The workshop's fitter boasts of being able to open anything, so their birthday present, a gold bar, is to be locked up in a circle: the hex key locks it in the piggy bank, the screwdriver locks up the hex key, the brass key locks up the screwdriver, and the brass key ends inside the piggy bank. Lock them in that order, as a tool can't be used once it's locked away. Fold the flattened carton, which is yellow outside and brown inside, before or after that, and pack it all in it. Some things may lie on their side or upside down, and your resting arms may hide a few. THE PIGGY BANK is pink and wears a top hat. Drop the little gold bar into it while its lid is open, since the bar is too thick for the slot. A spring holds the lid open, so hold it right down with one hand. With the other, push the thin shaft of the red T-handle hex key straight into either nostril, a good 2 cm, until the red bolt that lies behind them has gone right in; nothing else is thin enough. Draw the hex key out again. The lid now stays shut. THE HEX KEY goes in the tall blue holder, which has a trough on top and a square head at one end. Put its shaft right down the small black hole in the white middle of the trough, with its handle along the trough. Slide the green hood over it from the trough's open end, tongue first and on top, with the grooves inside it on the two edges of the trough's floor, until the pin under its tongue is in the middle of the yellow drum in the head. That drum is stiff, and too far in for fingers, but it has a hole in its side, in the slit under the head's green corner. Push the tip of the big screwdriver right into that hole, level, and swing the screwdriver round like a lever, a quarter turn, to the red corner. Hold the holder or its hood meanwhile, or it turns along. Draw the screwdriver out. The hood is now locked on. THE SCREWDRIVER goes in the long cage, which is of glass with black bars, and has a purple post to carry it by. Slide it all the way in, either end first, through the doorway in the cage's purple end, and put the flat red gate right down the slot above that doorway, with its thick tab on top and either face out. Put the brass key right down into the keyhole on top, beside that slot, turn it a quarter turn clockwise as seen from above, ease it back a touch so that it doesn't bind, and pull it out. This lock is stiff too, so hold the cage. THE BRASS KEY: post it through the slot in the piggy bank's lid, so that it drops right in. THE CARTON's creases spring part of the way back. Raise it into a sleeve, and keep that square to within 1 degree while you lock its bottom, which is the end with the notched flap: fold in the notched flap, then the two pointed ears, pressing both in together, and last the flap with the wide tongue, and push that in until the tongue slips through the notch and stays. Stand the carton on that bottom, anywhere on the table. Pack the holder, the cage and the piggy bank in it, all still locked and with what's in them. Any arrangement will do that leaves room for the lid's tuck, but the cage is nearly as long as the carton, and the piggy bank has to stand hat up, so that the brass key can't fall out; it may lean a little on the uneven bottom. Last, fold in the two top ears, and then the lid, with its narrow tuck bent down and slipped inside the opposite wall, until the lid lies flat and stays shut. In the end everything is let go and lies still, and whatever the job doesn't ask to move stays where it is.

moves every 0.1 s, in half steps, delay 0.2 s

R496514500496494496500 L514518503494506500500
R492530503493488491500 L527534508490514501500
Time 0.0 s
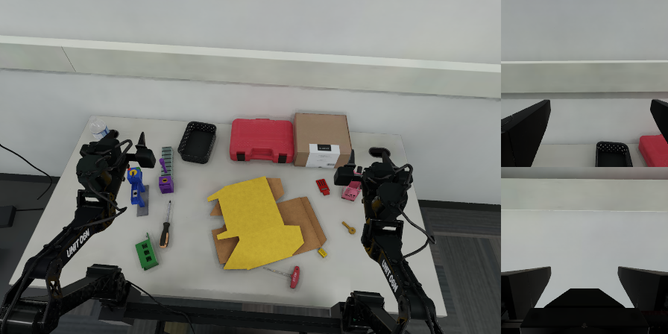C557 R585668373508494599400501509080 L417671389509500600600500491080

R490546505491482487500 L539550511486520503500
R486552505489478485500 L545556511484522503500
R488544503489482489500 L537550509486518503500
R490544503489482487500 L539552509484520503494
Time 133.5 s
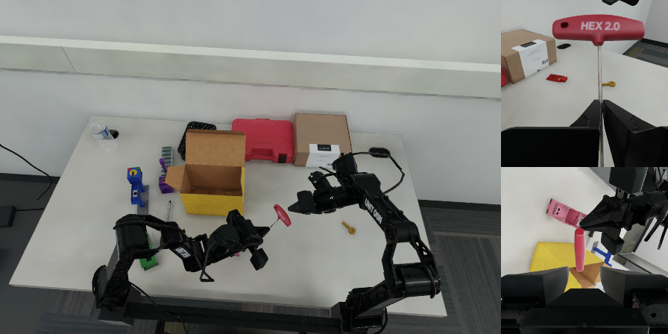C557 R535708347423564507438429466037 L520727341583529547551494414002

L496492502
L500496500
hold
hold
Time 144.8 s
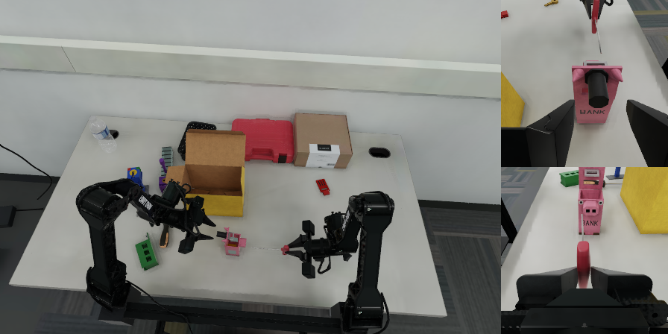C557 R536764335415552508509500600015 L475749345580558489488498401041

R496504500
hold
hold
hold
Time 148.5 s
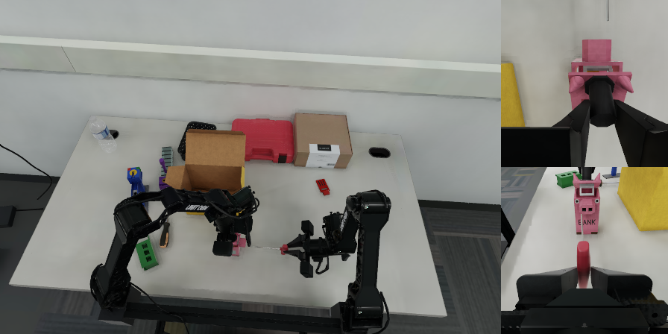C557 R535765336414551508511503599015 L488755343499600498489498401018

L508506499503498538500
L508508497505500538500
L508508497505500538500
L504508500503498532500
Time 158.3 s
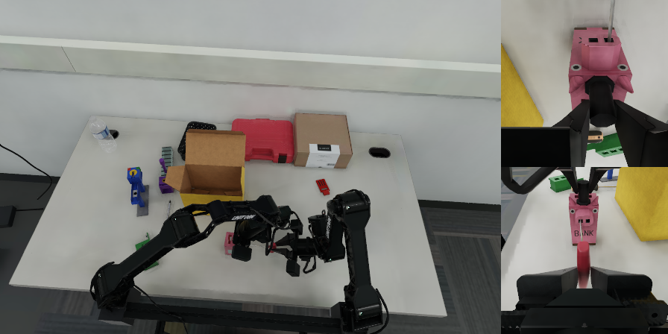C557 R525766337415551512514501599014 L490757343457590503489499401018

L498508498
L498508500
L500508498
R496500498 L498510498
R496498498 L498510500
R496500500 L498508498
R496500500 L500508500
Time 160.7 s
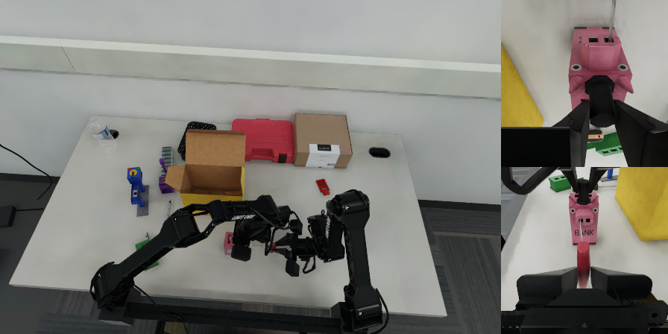C557 R526766337414550511514501599014 L490757343456590503489499401018

R536500495 L500508500
R530500496 L500508498
R526500498 L498508500
R516500499 L498508498
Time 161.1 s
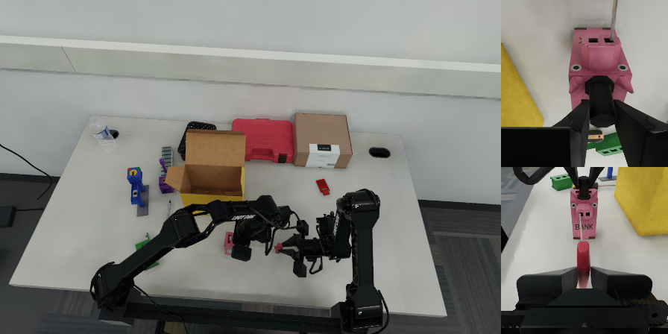C557 R531766336414550511514501599014 L490757343456590503489499401018

R512500499 L500510498
R512500501 L498510498
R514500501 L498508498
R514500499 L500508498
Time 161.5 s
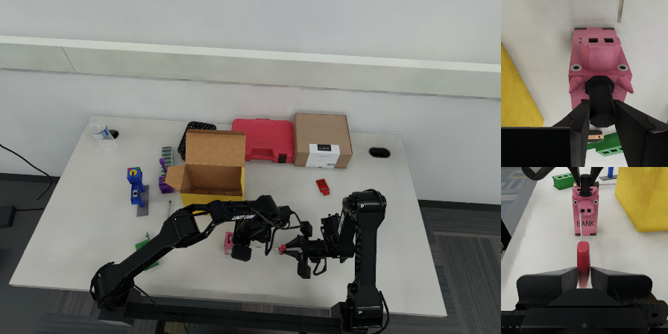C557 R534766335414550511513502599014 L490757343456590503489499401018

R512500499 L498508498
R510500501 L498508500
R510500503 L500508498
R506500500 L498510498
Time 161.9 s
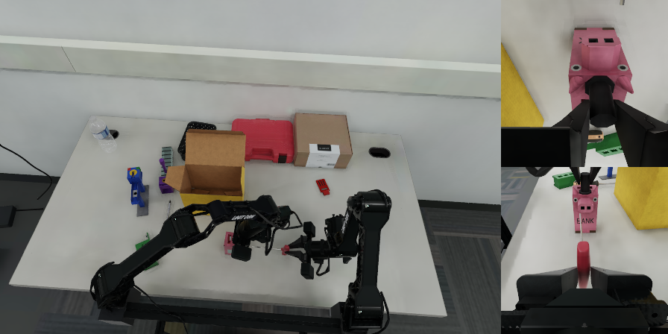C557 R536766335414550511513502599014 L490757343456590503489499401018

L498510498
L500508498
L500508498
L498508498
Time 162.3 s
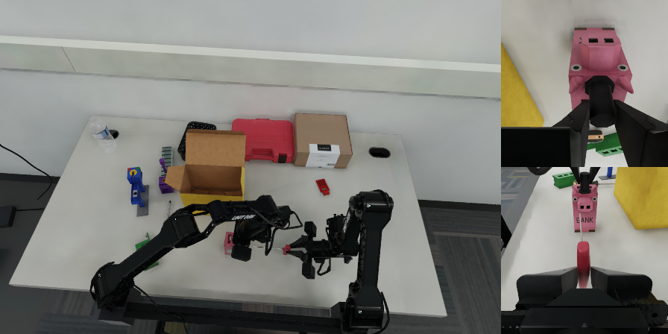C557 R537766335414550511513501599014 L490757343456590503489499401018

L500508500
L498510500
L498510498
L498510498
L500508498
L500508498
L498508498
L500508498
L498510500500498502490
L500508500
L500508498
L500508498
L498508500
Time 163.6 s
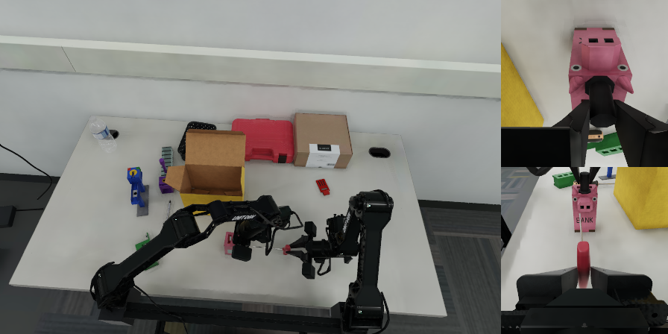C557 R537766335414550511513501599014 L490757343456590504490499401018

L498508500
L498510498
L498508500
L498508498
L498508500
L498510498
L498510498
L498510498
L500508498
L500508498
L498508498
L498508500
L498508500
L496496498
L496484496500496500490
L490482495498486500490
L488478495498478498490
L480484496500470500490
L477492494500464500490
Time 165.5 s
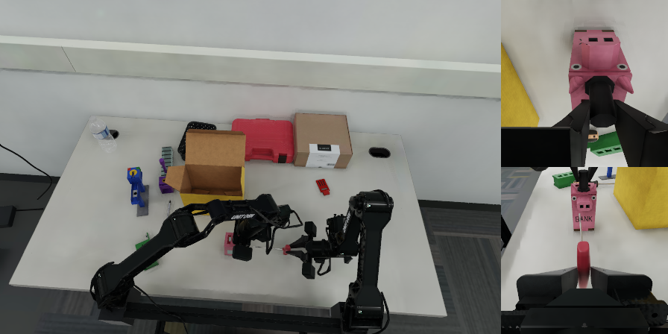C557 R537766335414550511513501599014 L489755342457590499498498400018

L475498492500462500490
L475498492500460498490
L475498492500460498490
L475500492498460500490
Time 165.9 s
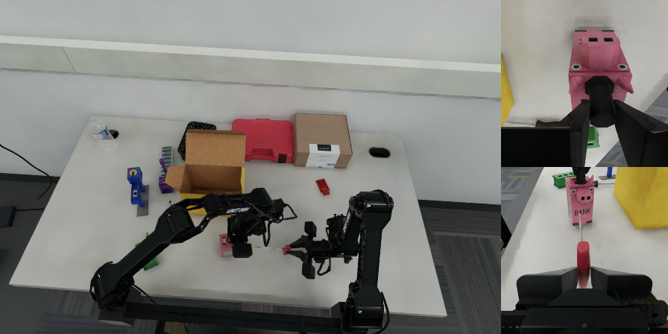C557 R537766335414550511513501599014 L485754341458590489523499403018

L475500492498460500490
L475500492498460500490
L475498492500460498490
L475498492500460498490
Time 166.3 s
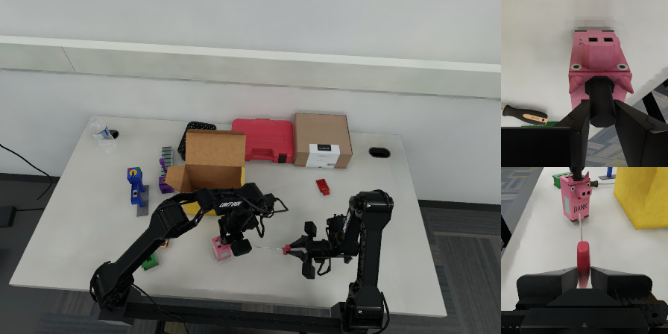C557 R537766335414550511513501599014 L480754339463590478549499413018

L477498492500460498490
L475500494498460500490
L475500492498462500490
L477498494500462500490
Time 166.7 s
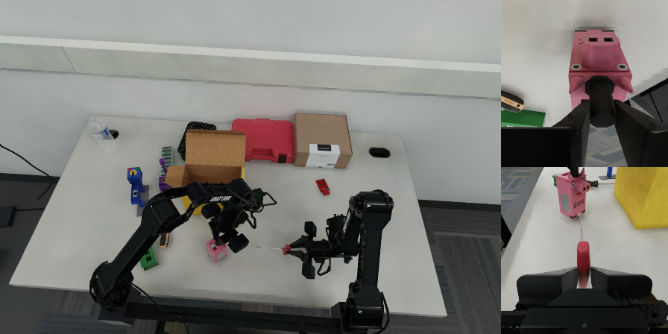C557 R537766335414550511513501599014 L475754338471590469571499430018

L477498494500460498490
L477500492498460498490
L475500492498460500490
L475498494500460500490
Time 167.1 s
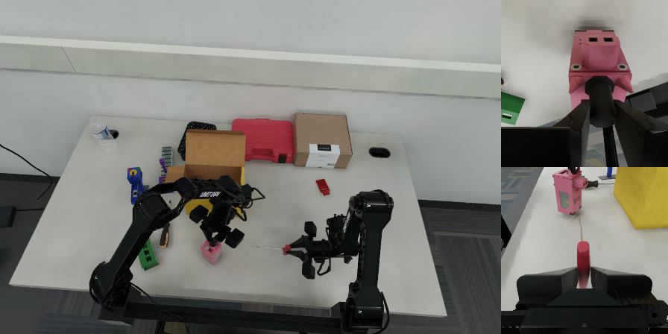C557 R537766335414550511513501599014 L471754336481591462587498452018

L475498492500460500490
L475500492498460498490
L475500494498460498490
L475498494500460500490
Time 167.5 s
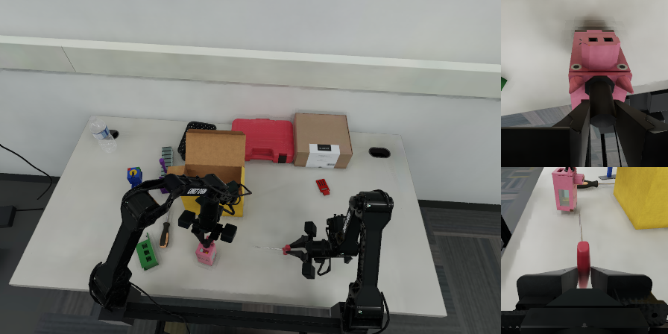C557 R537766335414550511513501599014 L466754334491591458597499477018

L477498494500460500490
L475500494498460500490
L477500494498460498490
L475500494500462498490
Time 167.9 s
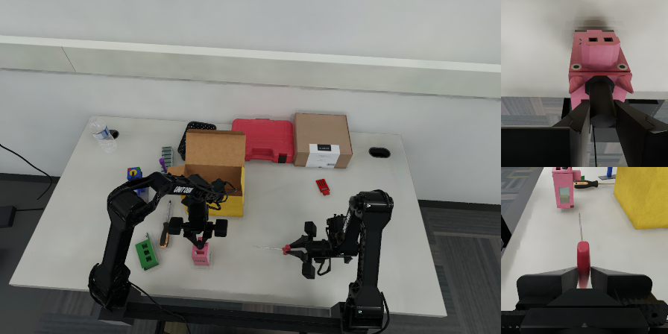C557 R537766335414550511513501599014 L461754333505591458600499508018

L475498494500460498490
L475498494500460500490
L475498494498460500490
L477500494498460500490
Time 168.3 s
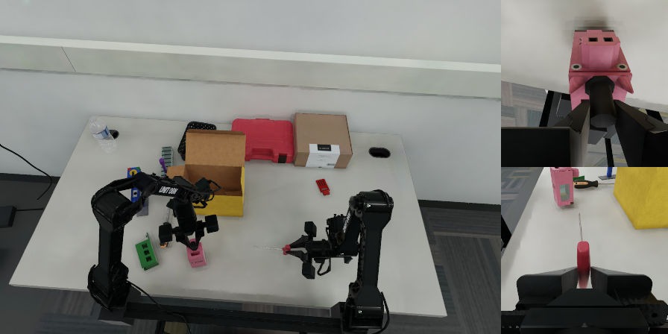C557 R537766335414550511513501599014 L457753332515591461595498532018

L477500494500460498490
L475500494500460498490
L475500494500460498490
L477498494498460500490
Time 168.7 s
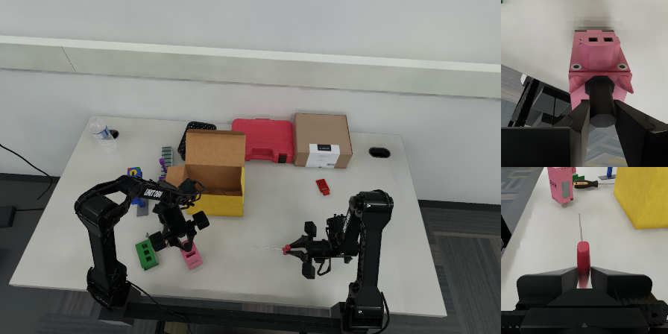C557 R537766335414550511513501599014 L452753331526591467581498559018

L486498497500476500490
L488500497500482500490
L488500497500480498490
L486498495500476498490
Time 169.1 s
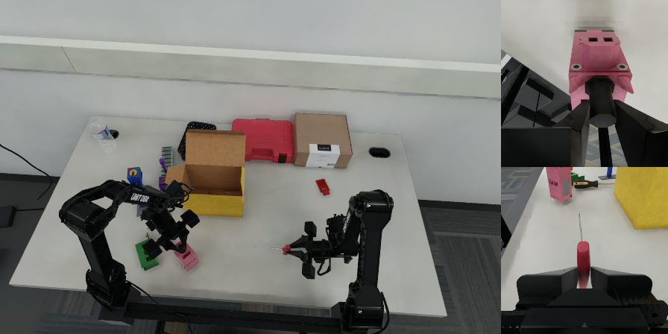C557 R537766335414550511513501599014 L449753330531591472570498571018

L490498497500484500490
L492500499500486500490
L492500499500484498490
L488500497498482500490
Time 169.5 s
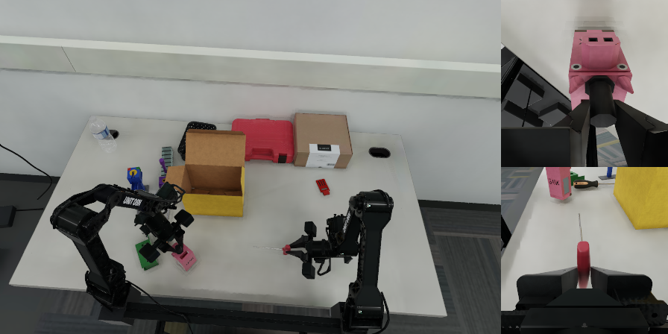C557 R537766335414550511513501599014 L447753330534591476561498579018

L494498500500488500490
L498498498500494498490
L496500498500494498490
hold
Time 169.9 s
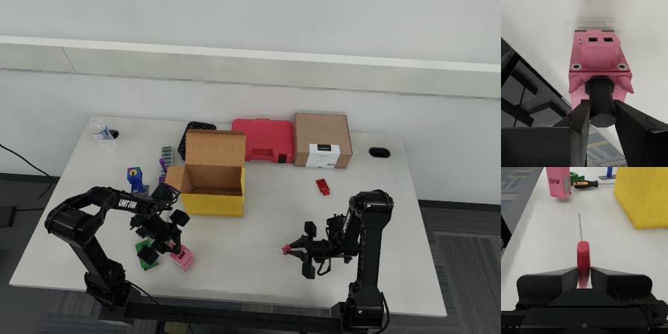C557 R537766335414550511513501599014 L445753330536591479553499585018

hold
hold
hold
L502504498500498502490
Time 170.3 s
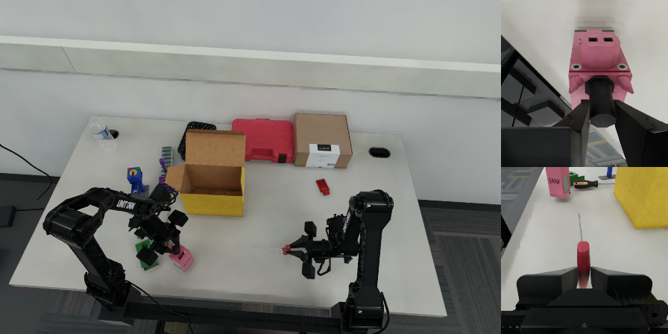C557 R537766335414550511513501599014 L445753330537591480551498586018

L504510498502500504490
L502508498
L502508500
L502510500
L502514498500500502490
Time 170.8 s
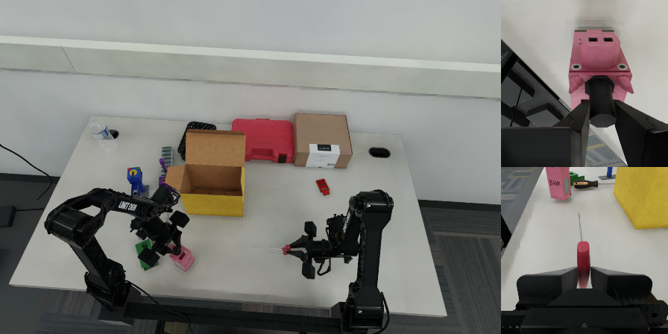C557 R537766335414550511513501599014 L446754330536591481551498586018

L502510500
L500508498
L498506500
hold
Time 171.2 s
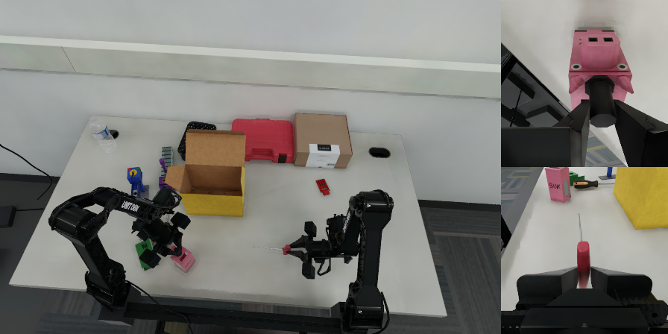C557 R537766335414550511513501599014 L446756329535592481552498586018

L500500500500500500521
L500500500500500500521
L500500500500500500516
hold
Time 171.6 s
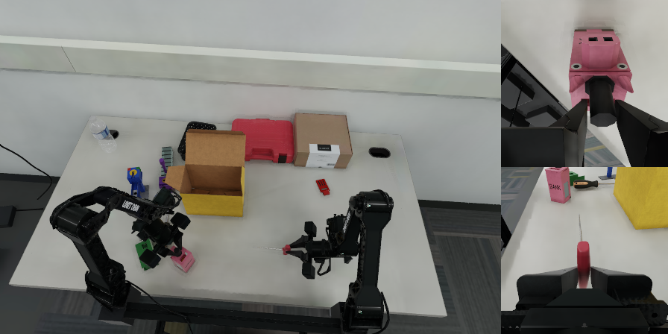C557 R537766335414550511513501599014 L446757329535592481551498586036

hold
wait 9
R500500504508496497490 L494486502
R501498508514492495490 L487472507
R501498510521486492490 L482458522506504502500
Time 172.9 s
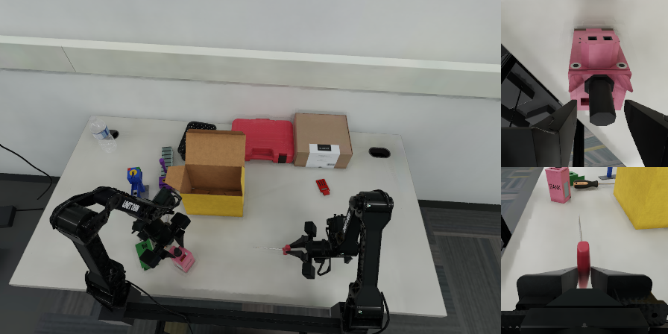C557 R537766335414550511513500599014 L446756330536592482551497586037

R501498514527482490490 L478454532512508501500
R503498516529480488490 L478456548520512502505
R503496516529480488490 L476460556524516502505
R501498510519486492490 L485474541518512501500
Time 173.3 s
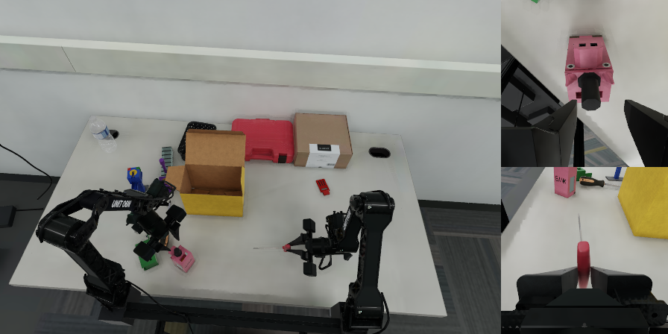C557 R538766338416554510499481598014 L441747337534593488556491582040

R501498510518486495490 L483476539518512503500
R503496512521484492490 L478472550522516504500
R503496510519486492490 L480474546520514504500
R501496510519486492490 L479472544521514506507
